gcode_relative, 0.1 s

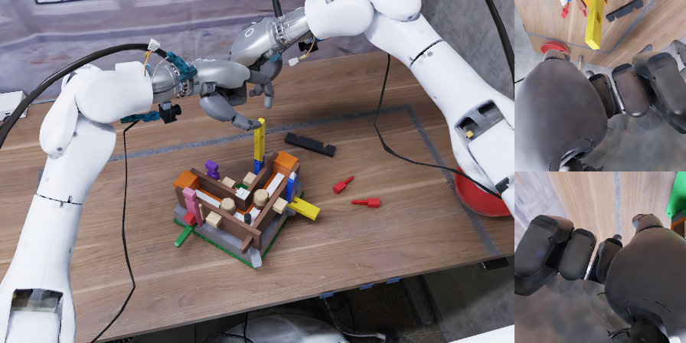R 665 -20 271, 8 9 -99, -67 -73 -12, 25, tips -31 -140 247, -30 -176 249, -8 -135 151, 11 -139 143, 32 -146 135. L 535 -28 333, -25 -53 -81, 82 -56 12, 34, tips -23 146 241, -22 188 241, 0 141 147, 18 144 139, 35 150 128. Camera 48 86 883, 55 -12 -83, -21 -98 0

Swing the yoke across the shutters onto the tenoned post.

T1 G91 G1 X-0.8 Y0.9 Z14.9 A0.1 B-1.0 C0.9 S24.5
T2 G91 G1 X3.0 Y1.5 Z-1.0 A-0.9 B2.2 C-0.8 S32.7
